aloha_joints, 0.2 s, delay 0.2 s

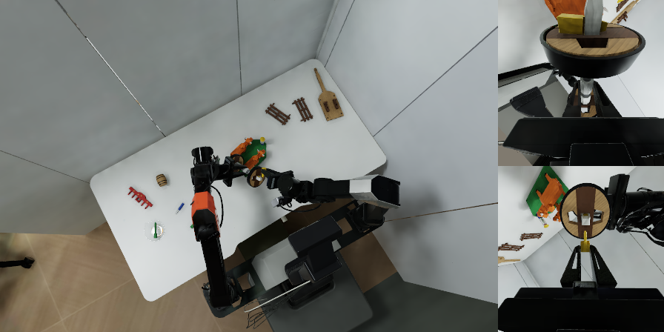R joints 56 99 -64 0 -29 -119, 318 -24 256, 76 32 -57, 9 81 58, 14. L joints -20 137 -116 55 -60 -60, 372 37 174, -23 -85 -47, 65 -49 57, 20. Camera 119 148 1462, 20 -10 -98, -46 -89 0
[-0.350, 2.383, -2.023, 0.965, -1.050, -1.047, 0.21, 0.969, 1.735, -1.119, -0.003, -0.504, -2.083, 0.15]

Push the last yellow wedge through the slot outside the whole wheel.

[-0.350, 2.383, -2.023, 0.965, -1.050, -1.047, 0.00, 0.944, 1.760, -1.133, -0.029, -0.482, -2.099, 0.00]
